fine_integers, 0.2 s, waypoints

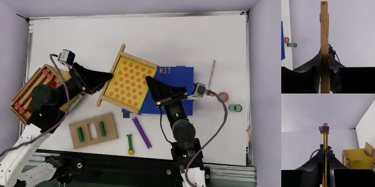R 397 -150 336, 93 36 -5, -7 4 -100, 3. L 410 -12 341, 61 -79 -7, 6 -4 100, 14. Camera 327 -194 896, 5 13 -99, 4 -99 -13
39694,-15045,33628,-13678,9950,-8704,296,41020,-1208,34117,15659,5592,4824,1382

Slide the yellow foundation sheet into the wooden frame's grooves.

40110,-14320,33621,-13567,9983,-8707,0,40965,-1244,34124,15634,5634,4851,0
